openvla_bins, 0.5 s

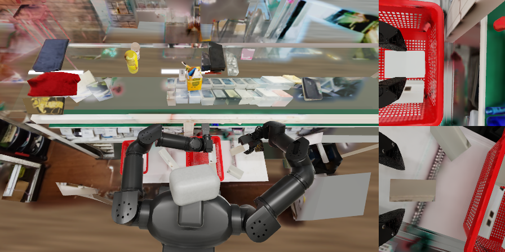R 370 154 1238, -25 47 85, -37 -85 37, 69. L 96 142 1220, -1 16 99, 100 -2 2, 43. Camera 1280, 0 -40 -92

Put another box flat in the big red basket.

125 134 139 128 128 128 190 129 140 148 129 129 129 0
